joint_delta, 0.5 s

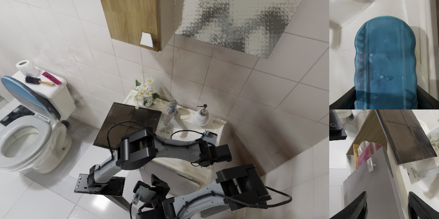R joints 109 111 60 -21 57 24, 17 85 64, 74 43 -51, 67 -44 60, 50. L joints -78 127 95 -40 -29 -55, 184 -148 41, 53 -16 -84, -30 -95 -1, 59. Camera -164 21 886, 56 3 -83, 8 -100 1

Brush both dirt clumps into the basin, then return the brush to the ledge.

R500500500500505500501 L502518505509505509460
